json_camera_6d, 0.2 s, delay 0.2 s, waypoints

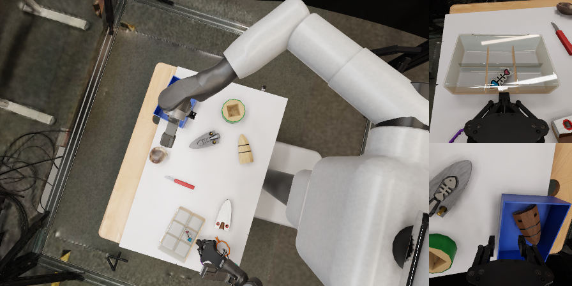R -115 -114 819, -8 -3 100, -93 -36 -9, 40. L -67 400 857, -75 -38 53, 48 -88 4, 0. Camera 927, -1 -6 -100
{"right": {"position": [-0.115, -0.114, 0.819], "rotation": [-0.361, 0.932, 0.004, -0.929, -0.360, -0.086], "gripper": 0.040}, "left": {"position": [-0.067, 0.400, 0.857], "rotation": [-0.454, -0.285, -0.844, 0.476, -0.879, 0.041], "gripper": 0.000}}

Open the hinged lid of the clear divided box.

{"right": {"position": [-0.088, -0.099, 0.816], "rotation": [-0.503, 0.864, -0.017, -0.863, -0.503, -0.056], "gripper": 0.040}, "left": {"position": [-0.070, 0.402, 0.838], "rotation": [-0.450, -0.286, -0.846, 0.470, -0.882, 0.048], "gripper": 0.000}}
